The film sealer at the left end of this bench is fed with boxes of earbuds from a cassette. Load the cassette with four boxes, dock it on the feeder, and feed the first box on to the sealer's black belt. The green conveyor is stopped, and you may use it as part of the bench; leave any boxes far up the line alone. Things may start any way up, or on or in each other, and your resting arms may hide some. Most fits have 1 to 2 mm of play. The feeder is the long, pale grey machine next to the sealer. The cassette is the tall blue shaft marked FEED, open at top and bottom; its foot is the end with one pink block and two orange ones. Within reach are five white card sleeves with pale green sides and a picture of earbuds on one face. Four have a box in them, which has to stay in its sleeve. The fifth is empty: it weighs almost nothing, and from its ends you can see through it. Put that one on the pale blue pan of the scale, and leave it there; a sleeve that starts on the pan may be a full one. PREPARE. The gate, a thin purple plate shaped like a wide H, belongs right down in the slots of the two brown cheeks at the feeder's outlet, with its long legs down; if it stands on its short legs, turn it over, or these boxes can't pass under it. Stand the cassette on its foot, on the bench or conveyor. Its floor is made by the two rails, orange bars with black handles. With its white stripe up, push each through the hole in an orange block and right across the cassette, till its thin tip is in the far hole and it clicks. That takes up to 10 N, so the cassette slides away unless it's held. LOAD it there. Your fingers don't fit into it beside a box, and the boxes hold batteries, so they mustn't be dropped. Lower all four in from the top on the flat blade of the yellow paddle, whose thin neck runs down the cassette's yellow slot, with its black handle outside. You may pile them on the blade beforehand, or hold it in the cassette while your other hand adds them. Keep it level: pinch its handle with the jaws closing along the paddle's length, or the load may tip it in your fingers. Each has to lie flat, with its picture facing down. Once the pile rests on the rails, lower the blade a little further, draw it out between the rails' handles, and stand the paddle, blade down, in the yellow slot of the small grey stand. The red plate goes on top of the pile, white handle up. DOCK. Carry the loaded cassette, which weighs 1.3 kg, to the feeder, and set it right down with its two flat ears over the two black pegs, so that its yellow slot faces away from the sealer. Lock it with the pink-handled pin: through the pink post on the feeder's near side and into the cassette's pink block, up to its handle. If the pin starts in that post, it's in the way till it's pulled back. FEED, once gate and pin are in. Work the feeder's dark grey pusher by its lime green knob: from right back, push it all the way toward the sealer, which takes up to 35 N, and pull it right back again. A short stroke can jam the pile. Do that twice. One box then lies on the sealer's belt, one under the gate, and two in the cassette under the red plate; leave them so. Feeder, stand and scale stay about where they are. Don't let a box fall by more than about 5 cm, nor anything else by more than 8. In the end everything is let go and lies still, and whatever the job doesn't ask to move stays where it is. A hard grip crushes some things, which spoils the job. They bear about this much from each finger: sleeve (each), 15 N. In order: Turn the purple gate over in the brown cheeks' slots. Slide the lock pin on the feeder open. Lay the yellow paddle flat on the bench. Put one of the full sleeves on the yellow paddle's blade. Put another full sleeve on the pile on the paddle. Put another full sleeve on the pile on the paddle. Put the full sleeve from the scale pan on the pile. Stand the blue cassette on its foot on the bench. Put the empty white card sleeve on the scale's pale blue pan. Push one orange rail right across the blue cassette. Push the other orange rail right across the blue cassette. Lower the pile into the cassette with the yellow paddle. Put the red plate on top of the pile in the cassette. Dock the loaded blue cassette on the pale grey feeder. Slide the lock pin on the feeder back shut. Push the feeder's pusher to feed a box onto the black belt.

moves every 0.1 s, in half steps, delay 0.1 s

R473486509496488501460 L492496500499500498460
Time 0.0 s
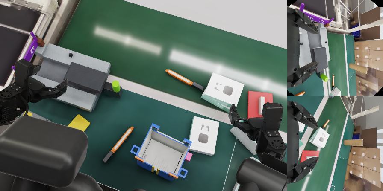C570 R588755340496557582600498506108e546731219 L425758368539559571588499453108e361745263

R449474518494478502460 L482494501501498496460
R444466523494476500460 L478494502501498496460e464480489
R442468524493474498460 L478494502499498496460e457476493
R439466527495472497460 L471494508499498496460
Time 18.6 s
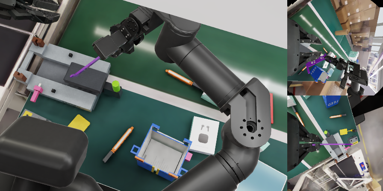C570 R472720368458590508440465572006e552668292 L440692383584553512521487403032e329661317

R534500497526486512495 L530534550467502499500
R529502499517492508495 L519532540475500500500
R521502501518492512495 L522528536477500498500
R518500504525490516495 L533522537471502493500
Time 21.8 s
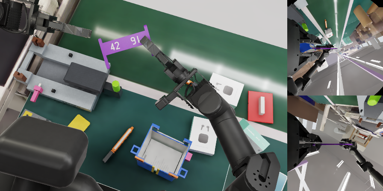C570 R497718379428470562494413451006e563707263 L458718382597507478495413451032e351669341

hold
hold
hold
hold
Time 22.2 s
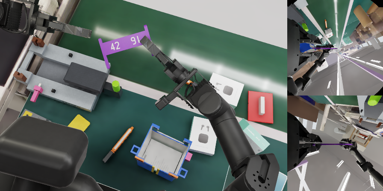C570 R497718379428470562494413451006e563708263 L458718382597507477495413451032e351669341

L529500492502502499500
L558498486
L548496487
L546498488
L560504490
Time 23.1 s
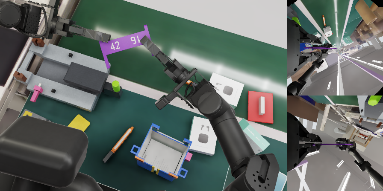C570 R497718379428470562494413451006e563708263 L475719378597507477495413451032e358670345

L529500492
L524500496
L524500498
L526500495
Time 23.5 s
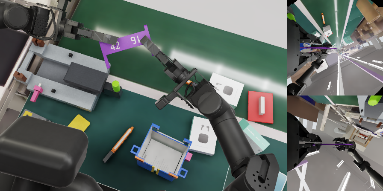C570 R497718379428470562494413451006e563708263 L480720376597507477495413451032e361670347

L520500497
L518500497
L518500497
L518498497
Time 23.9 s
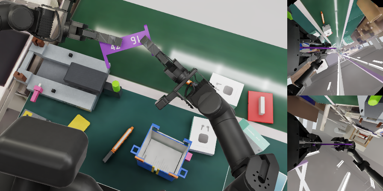C570 R497718379428470562494413451006e563708263 L484720375597507477495413451032e363671348

L516498498
L512498499
L508500500
L504498501
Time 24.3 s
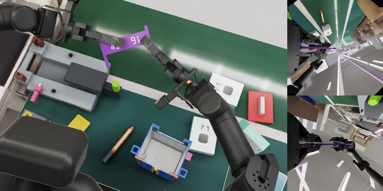C570 R497718379428470562494413451006e563708263 L486720375597507476495413451032e365671348

L504498501
L502498501
L503496503
hold
hold
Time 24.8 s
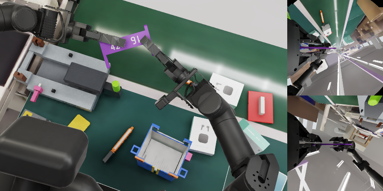C570 R497718379428470562494413451006e563708263 L486720375597507477495413451032e365671348

L501500502502500499469
L500500500502500499468
L500500500500500500477
L500500500500500500495
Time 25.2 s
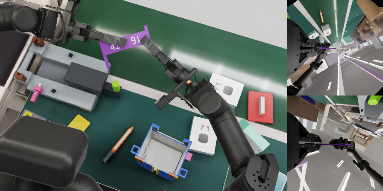C570 R497718379428470562495413451006e563708263 L486720375597507477494413450006e365671348

L500500500500500500495
L500500500500500500495
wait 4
R500502500500500500540
R499502498500500500540
R522510480500500500539
R543518460500500500521
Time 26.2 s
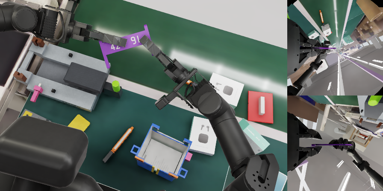C570 R498718378428470562495413451036e563708263 L486720375597507477494413450006e365671348

R536518472498500499509
R533518470 L501494502
R544518461 L499490504502500499495
R536520474 L499490504
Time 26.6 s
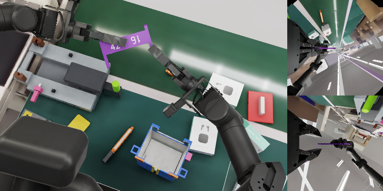C570 R505721372427470562495413451050e565707258 L486719375597507477494414450006e364671348

R529518476 L469502508508492508495
R533514468 L440510514512486515495
R539518469 L434506516512484513495
R512514484488502503500 L439508510512484513495
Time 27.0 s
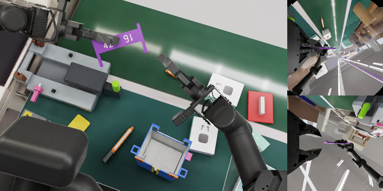C570 R511724367427470562495413451050e567705254 L481721377597514482502416446006e359669345

R488510495477502508500 L434512509512484515495
R478504495478500510500 L439508510512484513495
R481506497476500511500 L438508508512484513495
R479506497474502511500 L433514505513484517495
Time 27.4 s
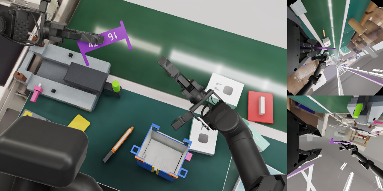C570 R511726365430476567498407464050e568703251 L467724380596526497519423439006e344669336

R481504497478502510500 L441512505510486514495
R478506495478500510500 L443510503512484513495
R475508498474500511500 L435516505514482515495
R479506497477500508500 L443512503511486511495
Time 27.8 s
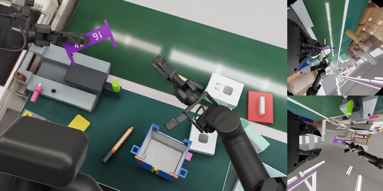C570 R507728366432483572505402481050e569702248 L454727382592537512535432436006e334671326

R478506495477500508500 L445514504512486513495
R477508498474502511500 L438516506514482515495
R477506498480502510500e499506490 L447512504511484511495
R477508498479500508500e497508490 L449516501509486512495
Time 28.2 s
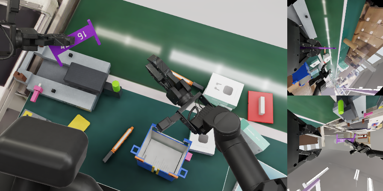C570 R502730366434492575511401499050e569701247 L442731384586545526550443435006e326678314

R475506500476500511500 L440524501512484515495
R473500501480500511500 L445522502511484511495
R473504501480502510500 L447518502511484511495
R469508500474502511500 L438518506514482515495
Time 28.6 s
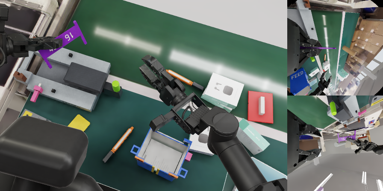C570 R497732366435500576517403515050e569702246 L430736385577550539562453437006e321686303

R474506497478500510500 L450514505511484511495
R474508497478500510500 L449516503511484511495
R471512499473502509500 L439522504515482517495
R473506499479500508500 L451520503509484512495
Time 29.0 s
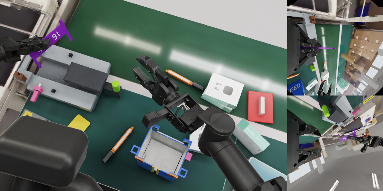C570 R492734366435509576524408532050e569702246 L418739387566553554574467442006e319692293

R471506499480500510500 L453520502511484511495
R467510501474500511500 L439524506515480517495
R468506498480498510500 L453520502511484511495
R469504500480500510500 L455520502511484510495
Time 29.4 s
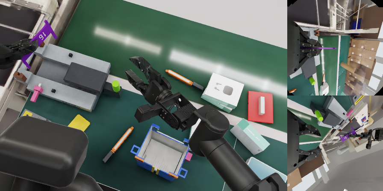C570 R486737366435518573530417547050e569703247 L407744388552554566584480450006e319697283

R465512501472502512500 L442526507514480515495
R468504498482500509500 L457524501509484510495
R469504500482500509500 L460524498509484510495
R465512501472500512500 L447528502514478515495
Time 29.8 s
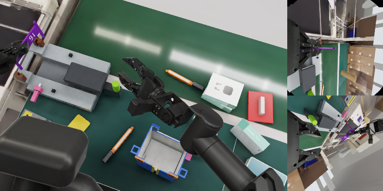C570 R481739366434526570535428559050e568704249 L396748390539552576591493459006e320700276

R467504501480500510500 L460528496509484510495e510522468
R468504502480500510500 L490526494e508518483
R459512503470500512500 L502524499
R449512503469500515500e482528532 L502518501
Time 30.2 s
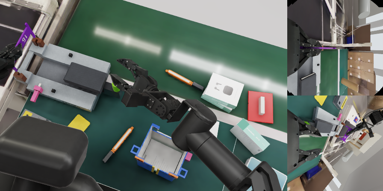C570 R474743366432534565540443572050e566706253 L390753390529549582594500467006e321703271

R447510504469500515500e478532535 L501504502
R447516502467500515500 L501496502
R447516504467500515500 L501496502
R452516507469502515500
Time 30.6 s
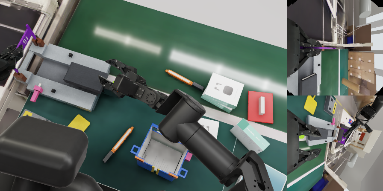C570 R464747366428542555545467583050e562711261 L390755390529550582594500467006e321704271

R458512507474502511500
R466510505482502509500
R472508505486500508500
R478508504487500506500
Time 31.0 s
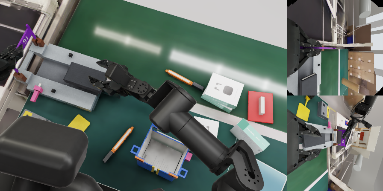C570 R456751366425545548547486587050e558715267 L390754390529549582594500467006e321704271

R483506505489502505500
R485502506493502504500
R489504505492500502500
R488504503492500502500
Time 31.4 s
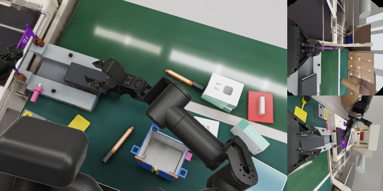C570 R452752366424547545548494588050e555716271 L390754390529549582594500467006e321704271

R489502505495502503500
R488502503495502503500
R494502502
hold
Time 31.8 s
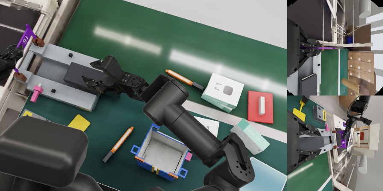C570 R450753366423547543548499588050e554717272 L390754390529549582594500467006e321704271

R501498504
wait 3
L501502498495500503495
L503504495489498505495
L503508497493500504495
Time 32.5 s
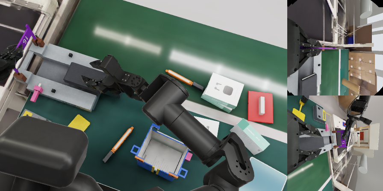C570 R450753367423547543548499588050e553717273 L390755389528552581595499468006e321704272

L502512499
L499520498
L499518498
L501512502
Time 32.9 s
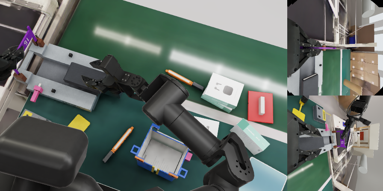C570 R450753367423547543548499588050e553717273 L390757389527553580595500468006e321703274

L501506504
L502502506
L502504506
L500510500
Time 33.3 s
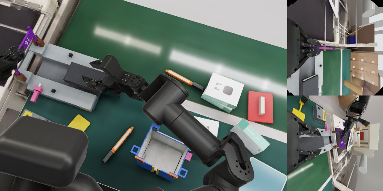C570 R450753367423547543548499588050e553717273 L390758390527553580595500468006e321704274

L498516492
L497520488
L497518490500500500495
L498514492
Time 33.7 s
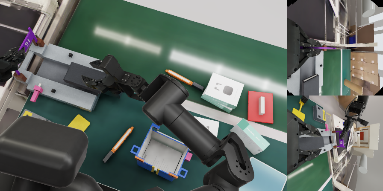C570 R450753367423547543548499588050e553717273 L390759390528552581595500467006e321704274

L498514492501500498495
L498516492
L498518492
L498520492500500500495
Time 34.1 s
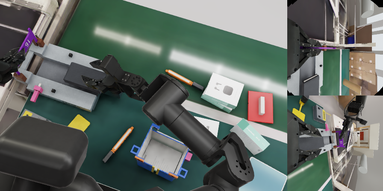C570 R450753367423547543548499588050e553717273 L390760389528550582595500467006e322705272

L499518496
L502516501500500500495
L502518501
L502518499
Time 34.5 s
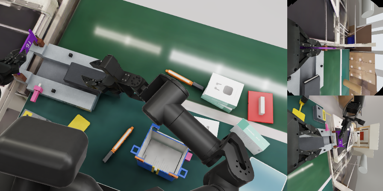C570 R450753367423547543548499588050e553717273 L390763389528549582595500467006e322706272

L501512498
L501510498
L502512499
L502514499
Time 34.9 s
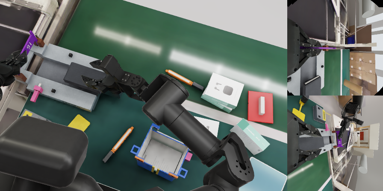C570 R450753367423547543548499588050e553717273 L390765389528549582595500468006e322706272

L502512499
L500512500
L499508498
L501504498
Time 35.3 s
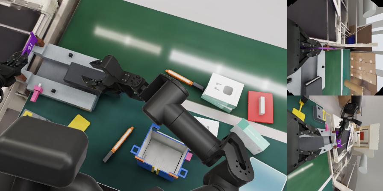C570 R450753367423547543548499588050e553717273 L390767389528549582595500467006e322707273

L501504498
L499504498
L499504498
L499504498
L499504498
L499504498
L499504498
L498508494498500501537
L497514488496500501537
L487492460496500501530
L479468435498500501512
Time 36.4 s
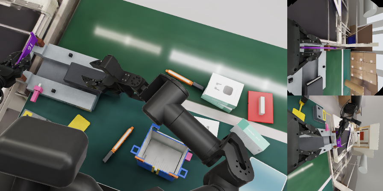C570 R450753367423547543548499588050e553717273 L390767388528550582595500467034e322706270

L473458422
L471460421
L471458421
L471458423
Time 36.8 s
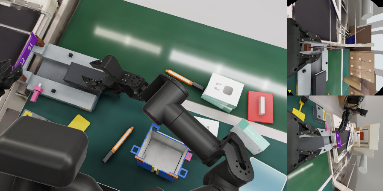C570 R450753367423547543548499588050e553717273 L385758374529549582594499467041e324699253

L489500435
L508538446e522498457
L519548456e516510475
L523546461
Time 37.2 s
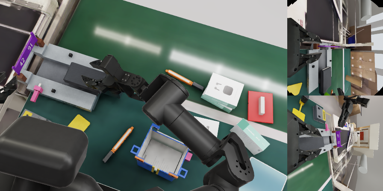C570 R450753367423547543548499588050e553717273 L384759362528550582594501467041e328693240

L531548461502498499500
L523536471
L520536468
L518536468
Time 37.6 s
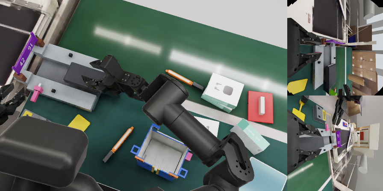C570 R450753367423547543548499588050e553717273 L389767355528549582595501467041e330696238

L519544462
L511524478
L508520483
L509518485
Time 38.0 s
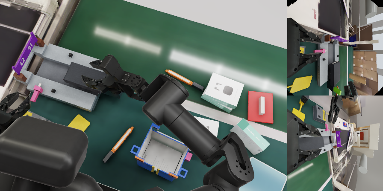C570 R450753367423547543548499588050e553717273 L392773350528549582595501467041e332698236

L509522481
L507516486
L506514490
L504512493
